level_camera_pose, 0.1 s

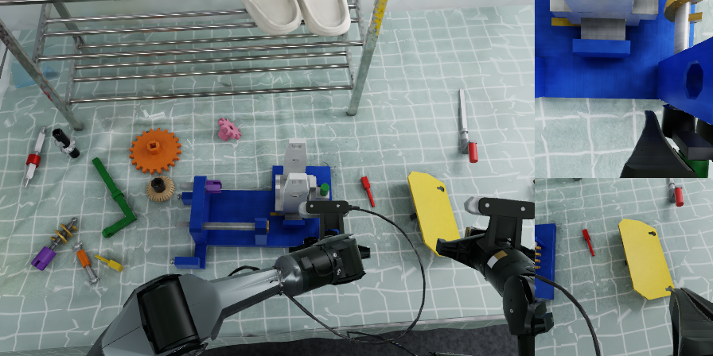R 321 689 225, 10 79 61, 99 -3 -13, 0. L 105 850 246, 1 95 32, 100 -1 -1, 38. Camera 899, -1 90 43, 100 1 0
R580672306510579561599497487000 L526713312501595532600499499038

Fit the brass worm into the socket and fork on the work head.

L526712311501595532600499499039
